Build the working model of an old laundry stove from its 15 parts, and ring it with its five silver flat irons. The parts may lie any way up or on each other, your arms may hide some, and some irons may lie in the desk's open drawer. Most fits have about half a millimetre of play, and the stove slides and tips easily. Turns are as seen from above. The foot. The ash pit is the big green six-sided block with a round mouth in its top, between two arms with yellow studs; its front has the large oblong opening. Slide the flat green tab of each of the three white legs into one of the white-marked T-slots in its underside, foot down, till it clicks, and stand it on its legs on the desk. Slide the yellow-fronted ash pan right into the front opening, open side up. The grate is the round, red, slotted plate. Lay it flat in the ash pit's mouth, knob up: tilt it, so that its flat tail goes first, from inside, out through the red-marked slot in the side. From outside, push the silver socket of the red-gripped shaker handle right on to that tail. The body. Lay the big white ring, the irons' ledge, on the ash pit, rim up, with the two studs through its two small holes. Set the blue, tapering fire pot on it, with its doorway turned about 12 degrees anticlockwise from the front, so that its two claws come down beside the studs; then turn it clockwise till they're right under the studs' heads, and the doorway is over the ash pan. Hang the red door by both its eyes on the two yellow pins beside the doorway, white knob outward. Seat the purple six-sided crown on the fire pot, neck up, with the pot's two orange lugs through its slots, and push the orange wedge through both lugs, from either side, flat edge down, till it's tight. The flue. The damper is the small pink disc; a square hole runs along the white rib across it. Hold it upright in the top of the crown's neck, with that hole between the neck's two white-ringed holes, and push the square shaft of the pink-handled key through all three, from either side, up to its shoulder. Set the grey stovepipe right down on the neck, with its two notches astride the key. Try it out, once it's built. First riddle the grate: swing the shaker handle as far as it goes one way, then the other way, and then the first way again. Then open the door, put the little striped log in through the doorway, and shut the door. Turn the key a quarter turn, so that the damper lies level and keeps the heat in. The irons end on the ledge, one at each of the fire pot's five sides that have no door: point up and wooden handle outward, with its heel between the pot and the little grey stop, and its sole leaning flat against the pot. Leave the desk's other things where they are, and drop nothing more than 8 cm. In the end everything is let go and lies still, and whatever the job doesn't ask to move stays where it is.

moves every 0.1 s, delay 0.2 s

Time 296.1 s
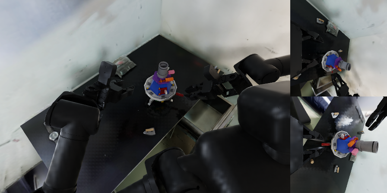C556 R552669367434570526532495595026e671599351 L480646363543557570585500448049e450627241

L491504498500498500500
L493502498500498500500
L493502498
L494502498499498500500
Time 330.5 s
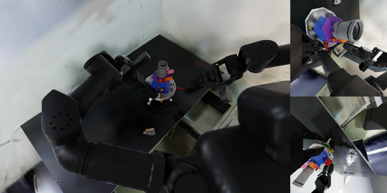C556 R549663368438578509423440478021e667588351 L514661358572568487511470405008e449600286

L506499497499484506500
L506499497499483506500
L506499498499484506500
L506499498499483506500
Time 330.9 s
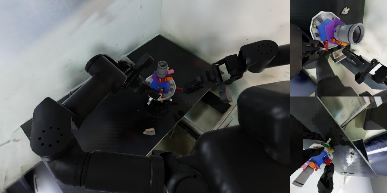C556 R549663368438578509423440478021e667588351 L516661358568573503536470412008e448599279

L506499498499482506500
L505499499499483507500
L505499499499483507500
L506500500499483506500
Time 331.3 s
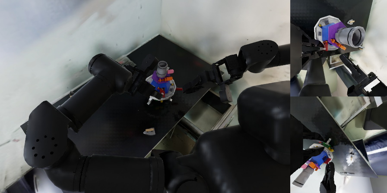C556 R549663368438578509423440478021e667588351 L518661358558579520562473426008e448597276

L506500500499483506500
L506501501499483506500
L506501501499483505500
L506502501499483505500
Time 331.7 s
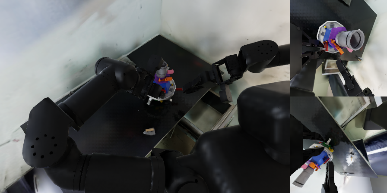C556 R549663368438578509423440478021e667588351 L520660359543584533582479446008e448595277

L506502501499484505500
L506502501498485505500
L505502502498485505500
L505502502499486505500
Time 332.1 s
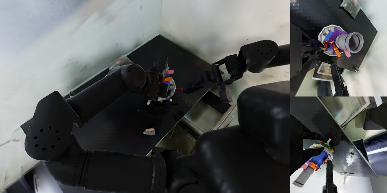C556 R549663368438578509423440478021e667588351 L522661360526587541594486469008e449592279

L505503501499486504500
L504503501499487504500
L504503501499488504500
L504503501499489503500
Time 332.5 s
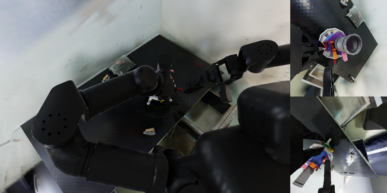C556 R549663368438578509423440478021e667588351 L523661362511589544599493491008e452588285

L503503500499490503500
L503503500499491503500
L503502501499492502500
L503502500499496501500
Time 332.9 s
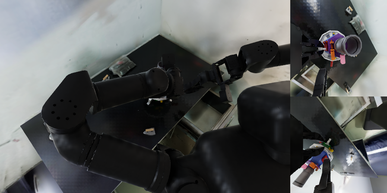C556 R549663368438578509423440478021e667588351 L524661363498590544600498508008e455585290

L502502499
L501501498
L501501499
L501501499
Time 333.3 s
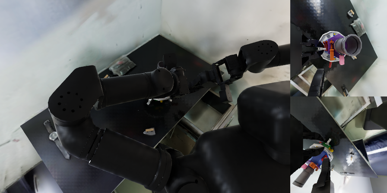C556 R549663368438578509423440478021e667588351 L524662363494590543599500513008e457583293

L501501499
L502501499
L502501499
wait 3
R498496503499501505512 L500500500500500500514
R497492505499502511512 L499500500500500500510
R497490508498503514509 L500496498500500500507
R496489508497504516500 L500492496
R495489510497504516500 L498480492501501500500
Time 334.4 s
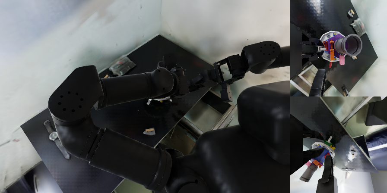C556 R548660369430570509430432479030e671591350 L524662363494590543599500514017e457583293

R495489509496503516500 L496472488502502500500
R496489510496503516500 L483476494506507499500
R497490511497503515500 L470486498508511497500
R498495508498502510500 L475495499505507497500
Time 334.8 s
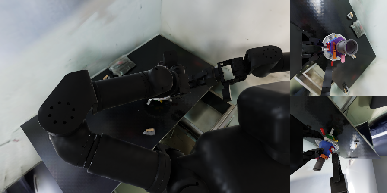C556 R545655372415551509448416486032e676597348 L523654359496589545600499510017e455584287

R498495508498502509500 L474497501505507498500
R497491509497502512500 L468498502508511498500
R498493509497502510500 L471499502507507498500
R498494508497501510500 L472499501506507498500
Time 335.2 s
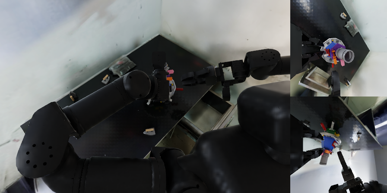C556 R544651375407536510464407490032e678601347 L512651359507585553600496494017e448595271

R497491508497501513500 L467498502508511498500
R498495508497502510500 L470497503508507498500
R497495507497501509500 L471497502508507498500
R495491509497500512500 L467497502509510499500
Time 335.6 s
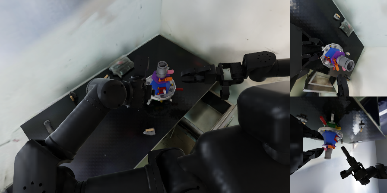C556 R543647378402520510480402495032e678605347 L500651360517578560598494480017e446608258

R495494507498500510500 L470497502508506499500
R492498506498501507500 L474497501508506499500
R489497504498500505500 L475498501508507499500
R489498504499500504500 L477498501507505499500
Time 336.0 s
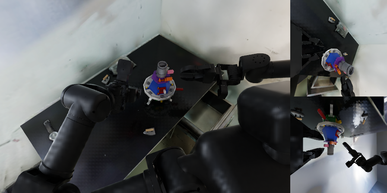C556 R541644380401505510495400498032e676608349 L488651361527570566594495467017e447619249

R491497504499500504500 L483498500505504499500
R495500502 L487498501504504499500
R498501501 L488499501504503500500
L489501500503502500500
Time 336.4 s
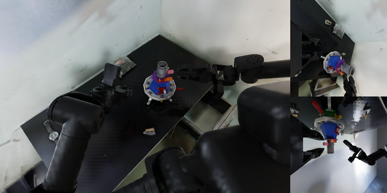C556 R538642382401499510501400500032e673610351 L480650361533564569591497459017e450627243

L492500500503502499500
L493500501
L493501500502501500500
L493500500
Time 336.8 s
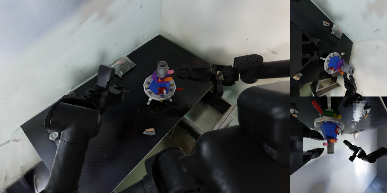C556 R537642382401499510501400500032e673610351 L476650361536560571589499455017e451630241

L493500500502501500500
L494499501
L497501500
hold
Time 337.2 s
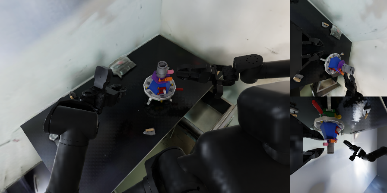C556 R537642382401499510501400500032e673610352 L474650361538559572588501453017e452631239

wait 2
R494500501500499501500
R490500502499499502500
R490501502498499501500
R492501501
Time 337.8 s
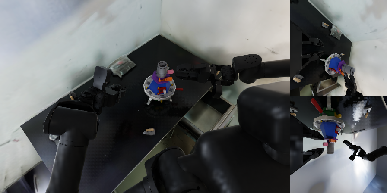C556 R536642382400498510502400500032e671611352 L474650361537558572589501453017e452631239

R493500501
R493500501
R494501501
R494501501
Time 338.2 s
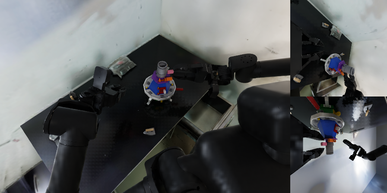C556 R532642382400497509503400502032e668611354 L474650361537558572589501454017e452631239

R495500501
R498500501500500500468
R500500501500500500468
R500501500500500500478
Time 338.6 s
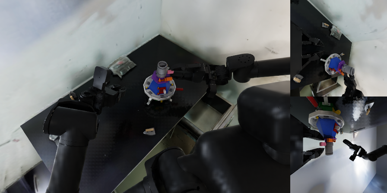C556 R530642383400497509503400502027e666611355 L474650361537558572589501454017e452631239

R500500500500500500486
R500500500500500500486
R500500500500500500486
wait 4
R500500500496500499490
R500500500492500498490
R501501500490500498490
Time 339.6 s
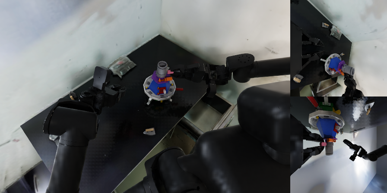C556 R530643383400498509503400503016e666611355 L474650361537558572589501454017e452631239

R501501499489500498490
R501501499487500497490
R501501499486500497490
R501501499485500497490
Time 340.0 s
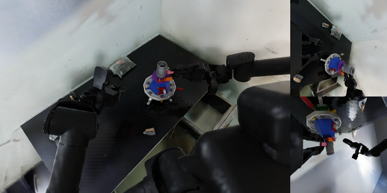C556 R530643383400502509500402519016e666611355 L474650361537558572589501454017e452631239

R501501499484500497490
R501501499483500497490
R501501499482500496490
R501501499485500497490
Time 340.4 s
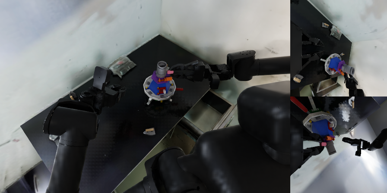C556 R530643383401508508496409542016e667611355 L474650361537558572589501454017e452631239

R501501499489500498490
R501501499490500498490
R501501499491500498490
R501501499491500498490
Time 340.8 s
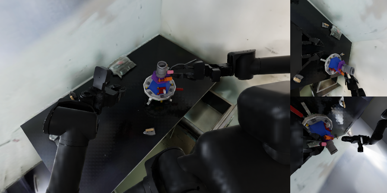C556 R530643382401514506493420560016e667610355 L474650361537558572589501454017e452631239

R501501499490500498490
R501501499490500498490
R501501499490500498490
R501501499490500498490
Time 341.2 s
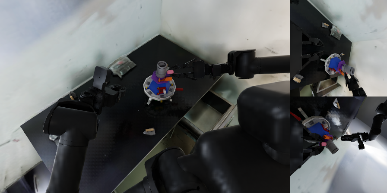C556 R530644382402517504491430571016e667610355 L474650361537558572589501454017e452631239

R501501499491500497490
R501501499491500497490
R501501499490500498490
R501501499486501498490
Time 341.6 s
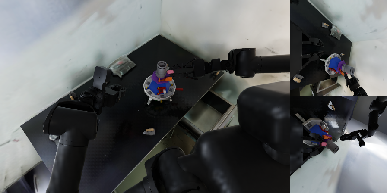C556 R530644382402520501489442581016e667610355 L474650361537558572589501454017e452631239

R501501499483501497490
R501501499483500496490
R501501499484500496490
R501501499485500497490
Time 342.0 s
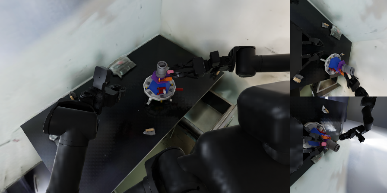C556 R530644382403523497488462592016e667609355 L474650361537558572589501454017e452631239

R501501499485500497490
R500501499487500497490
R500501499488500497490
R500501499489500498490
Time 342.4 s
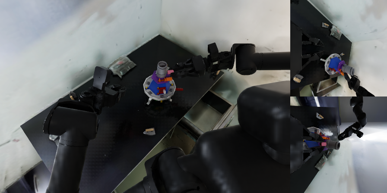C556 R530644381404526491487484598016e667608355 L474650361537558572589501454017e452631239

R501501499491500498490
R501501500495500499490
hold
hold
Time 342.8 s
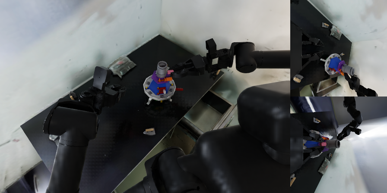C556 R530644381404527488487499599016e666607355 L474650361537558572589501454017e452631239

hold
R500500500500500500514 L490504501498495500511
R500500500500500500512 L481507502496489500511
R504499501500500500509 L475509503495484501508
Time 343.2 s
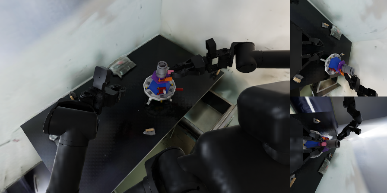C556 R531644381405527487487500599016e666607355 L473650361536559572589500455018e452631239

R508497501 L473510503495483501500
R521495503 L472511502495483499500
R531493503500501499500 L472511503496482499500
R536499503500506493500 L472512503496482499500
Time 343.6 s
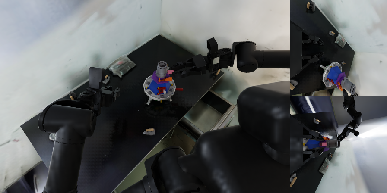C556 R533643381405527487487500599026e668607354 L462654363519564575597498477027e451631241

R535504500500510489500 L473512502495483498500
R531506496500511489500 L472511502496482498500
R529509495500512488500 L472511503496482497500
R528510494500512488500 L473513503495483496500
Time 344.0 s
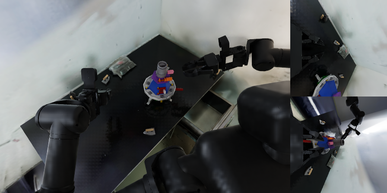C556 R547644383407537497498501600026e679603347 L450659364500568573600495504027e450629243

R527508495500512488500 L472513502495482497500
R525508495500511489500 L472514502495482497500
R521506496500509491500 L473514502495483496500
R511503497500504496500 L472514502494483496500
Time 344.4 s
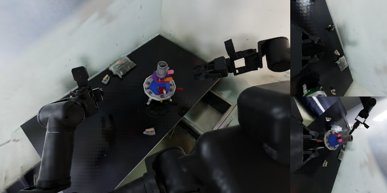C556 R559649382417553514517501599026e686599340 L438663365485572567595492531027e449625246

R503499498 L472514501493482497500
L472514501493482497500
L472514501493483497500
L471514501493483498500
